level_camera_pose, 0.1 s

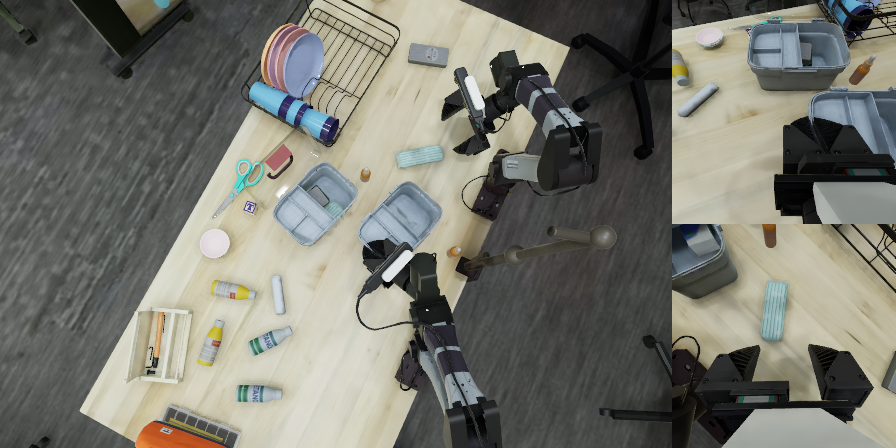R 300 1163 471, -60 78 -17, -32 -4 95, 83. L 76 1152 159, -61 51 60, 71 1 71, 4. Camera 1244, -1 98 19, 100 1 0
R575791368440578483468496595083 L519788290439551560571501571004

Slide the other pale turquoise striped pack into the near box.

R574791364437575478467500594083 L519788290439551560570501571000
